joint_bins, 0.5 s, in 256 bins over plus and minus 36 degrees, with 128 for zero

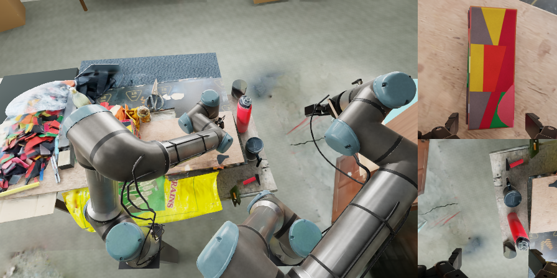R joints 44 -127 111 -94 -71 -41, 371 -366 424, 46 0 -89, 1 100 1, 87. L joints 46 -68 107 -129 -90 108, 498 9 58, 0 0 -100, 48 -88 0, 87. Camera -83 24 1046, 50 -1 -86, -2 -100 0

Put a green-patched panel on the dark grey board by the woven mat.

128 128 128 128 128 128 255 128 128 128 128 128 128 254
